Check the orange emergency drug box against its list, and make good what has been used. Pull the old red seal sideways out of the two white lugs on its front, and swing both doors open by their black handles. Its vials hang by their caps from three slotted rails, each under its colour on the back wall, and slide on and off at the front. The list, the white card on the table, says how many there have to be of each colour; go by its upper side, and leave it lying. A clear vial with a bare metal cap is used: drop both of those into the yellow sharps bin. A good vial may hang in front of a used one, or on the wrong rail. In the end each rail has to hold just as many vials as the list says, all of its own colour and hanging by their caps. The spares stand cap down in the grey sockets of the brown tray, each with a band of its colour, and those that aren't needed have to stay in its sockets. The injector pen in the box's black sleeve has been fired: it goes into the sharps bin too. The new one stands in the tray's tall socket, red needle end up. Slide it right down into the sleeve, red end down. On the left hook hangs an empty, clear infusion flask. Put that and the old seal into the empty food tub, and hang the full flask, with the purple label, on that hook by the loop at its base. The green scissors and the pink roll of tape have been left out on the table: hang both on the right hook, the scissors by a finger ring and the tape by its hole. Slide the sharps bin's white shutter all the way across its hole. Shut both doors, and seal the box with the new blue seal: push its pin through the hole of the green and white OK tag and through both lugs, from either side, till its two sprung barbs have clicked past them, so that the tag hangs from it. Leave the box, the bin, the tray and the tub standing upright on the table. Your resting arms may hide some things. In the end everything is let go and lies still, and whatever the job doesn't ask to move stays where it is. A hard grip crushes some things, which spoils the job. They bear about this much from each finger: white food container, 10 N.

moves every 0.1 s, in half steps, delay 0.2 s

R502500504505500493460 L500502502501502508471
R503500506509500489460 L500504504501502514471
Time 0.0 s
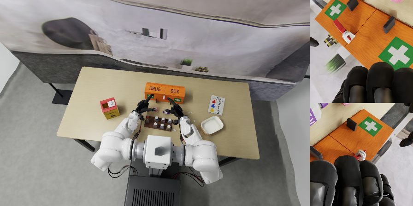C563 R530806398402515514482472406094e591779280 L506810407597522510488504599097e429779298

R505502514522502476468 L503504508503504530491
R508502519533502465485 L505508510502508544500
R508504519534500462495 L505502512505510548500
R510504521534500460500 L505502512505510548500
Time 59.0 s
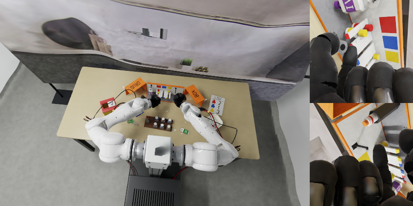C563 R554808417519595527540518410024e612765307 L503815423477580555592499540013e417760339

R410524545508460479500 L403452473502454498491
R412524545510458477500 L401452476500454498491
R414524545510458477500 L401452478500456500491
R412526543510460479500 L401452478502454500491
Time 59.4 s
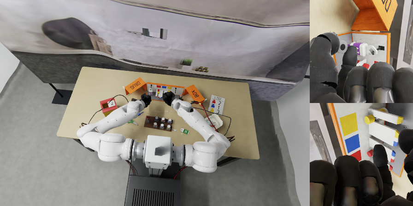C563 R535813426523589540567515428024e603766321 L482806418460581543572499569013e408759329

R414524545510460479500 L401452478502454498491
R439518534506472483500 L401454478502454498491
R466510525505484487500 L400452480502454500491
R487508511501492494500 L399456478500454500491
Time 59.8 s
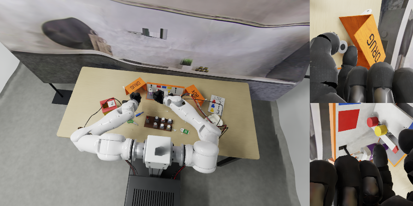C563 R517818434521582553587509451024e592763335 L460797413448581527545499590013e402755322

R496502504 L398458480502452500491
L396462480502452500491
L395468478502452500491
L394486480502450502491
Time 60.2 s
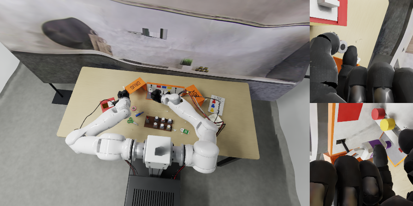C563 R514819436522581555590506456024e588761339 L439789408441581507511499599013e398751318

L394504480500450500491
L420514486500464500491
L449510491500478500491
L477506494500490500491
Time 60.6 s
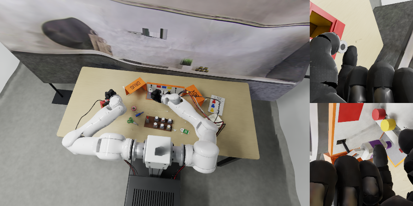C563 R514819436522581555590506456024e588761339 L418788404442581488477498597013e395749316

L492500499
hold
hold
hold
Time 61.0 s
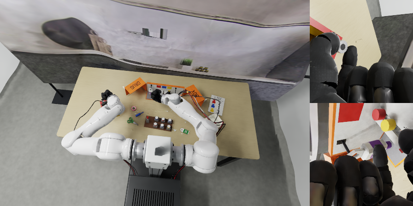C563 R514819436522581555590506456024e588761339 L414789403443580484470498595013e395748315

R501508506 L500512500
R501518514 L500528498
R502522518 L504540496
R504522518 L502540496
R504514520 L502524498498500500521
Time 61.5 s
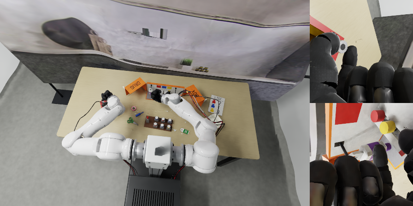C563 R514821438521581555590506456024e586761340 L413792403443580484470497595013e395749315

R506508521 L502508498498500500521
R504502524 L502500500500502500512
R505502526
R504502516500500500477 L504484502
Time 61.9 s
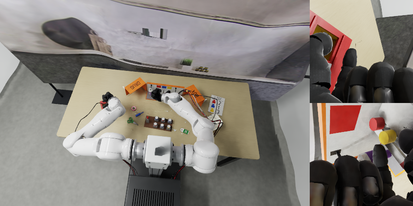C563 R515824441521581555590506456024e583760343 L414796403443580483470498595026e396751314

R503500506502500500477 L504468502502500498500
R500500500500500500491 L543470512506506481527
R500502500500500498491 L584482520509514465527
R500502498500500498491 L603514522508518457512
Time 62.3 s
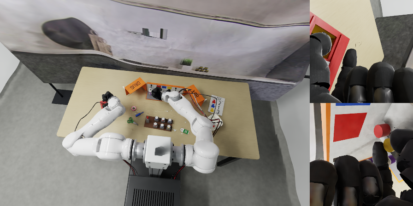C563 R515824444521581555590506456013e581759344 L415793403445582484470499596035e396750314

L600540520506520455500
L594564515502520458500
L584572516500518462500
L578582516501514468500
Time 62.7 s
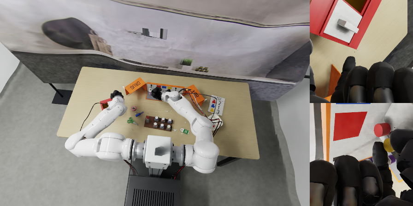C563 R515824444521581555590506456013e580759344 L436797407471595494484501599054e399754313

L576590517501514474500
L574596515502512480500
L568598517502510484500
L552572513501508488500
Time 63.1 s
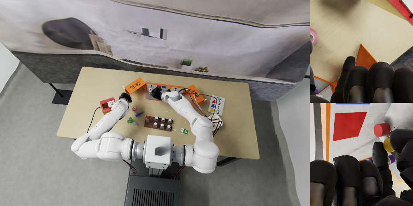C563 R515824444522581555590506456013e581759344 L452813412492600499496501600054e405762312

L531546507499504494500
L515518507
L506508501
hold
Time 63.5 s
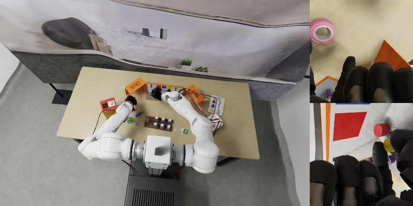C563 R515824444522581555590506456013e581759344 L461826414499600500500500600054e411768313

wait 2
R497500492 L502516498
R496498484 L502534498
R493498471 L503546494
R492498463 L501548494
